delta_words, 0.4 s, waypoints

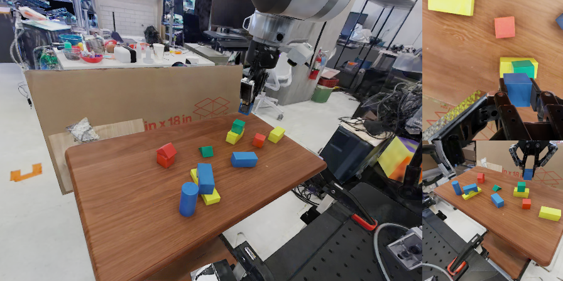R 139 226 516, -1 100 2, -50 1 -87, 29. Camera 333, 10 57 82, 99 -17 0

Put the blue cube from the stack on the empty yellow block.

R right 14 up 13 near 4 tipnear 1 ccw 1 close 28
